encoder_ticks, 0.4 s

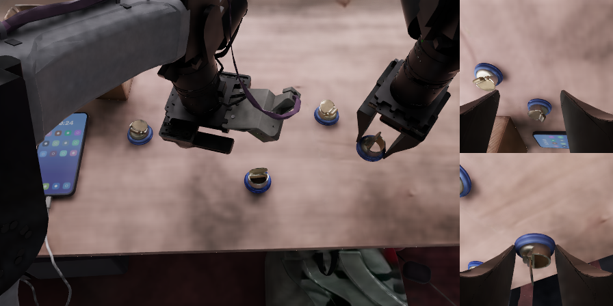R joints 0 114 90 -60 1 36, 372 -212 65, 10 -2 -99, -59 -80 -5, 42. L joints -25 118 95 -57 4 80, 399 69 64, 12 -13 -98, -95 26 -15, 67. Camera 58 5 544, 52 1 -86, 2 -100 0
2044,3348,3068,1370,2058,2463,42,1765,3396,3130,1397,2094,2960,67

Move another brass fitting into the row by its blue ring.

2100,3307,3015,1391,2040,2702,20,1845,3374,3093,1406,2027,3149,66
